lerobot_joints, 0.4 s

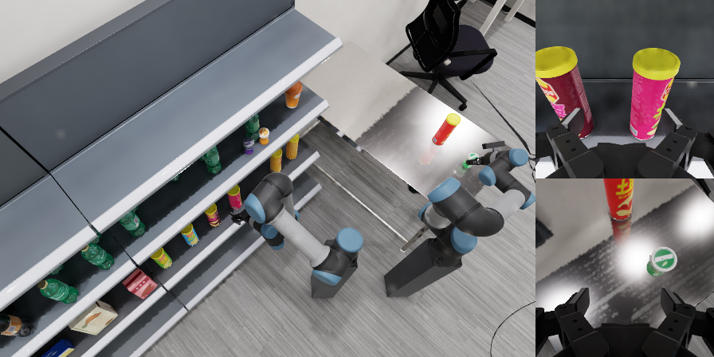R joints -236 -110 135 -128 -66 -62, 394 -412 457, 45 7 -89, 15 -99 0, 79. L joints -127 -28 127 -249 -98 5, 271 763 200, 63 59 -50, 68 -73 0, 85. Camera -520 608 2080, 46 0 -89, -1 -100 0
{"right_j1.pos": -235.5, "right_j2.pos": -109.6, "right_j3.pos": 135.2, "right_j4.pos": -127.7, "right_j5.pos": -66.2, "right_j6.pos": -61.8, "right_grip.pos": 93, "left_j1.pos": -127.5, "left_j2.pos": -27.9, "left_j3.pos": 127.3, "left_j4.pos": -248.9, "left_j5.pos": -98.3, "left_j6.pos": 4.9, "left_grip.pos": 100}

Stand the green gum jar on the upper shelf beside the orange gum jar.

{"right_j1.pos": -245.8, "right_j2.pos": -84.3, "right_j3.pos": 124.6, "right_j4.pos": -119.6, "right_j5.pos": -50.3, "right_j6.pos": -106.2, "right_grip.pos": 92, "left_j1.pos": -106.5, "left_j2.pos": -31.4, "left_j3.pos": 125.1, "left_j4.pos": -239.9, "left_j5.pos": -116.1, "left_j6.pos": 16.5, "left_grip.pos": 100}
